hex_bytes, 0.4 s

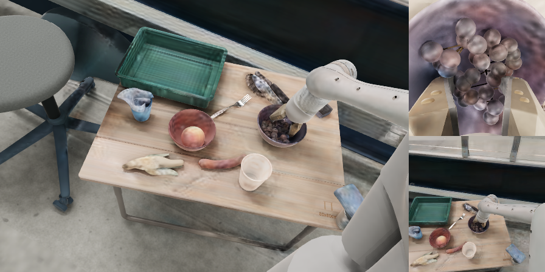R 353 822 619, -17 98 14, -76 -22 61, 67. Camera 859, 10 82 56, 99 -12 0

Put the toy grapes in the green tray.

7F77FB7F37EE80E7F3DFD
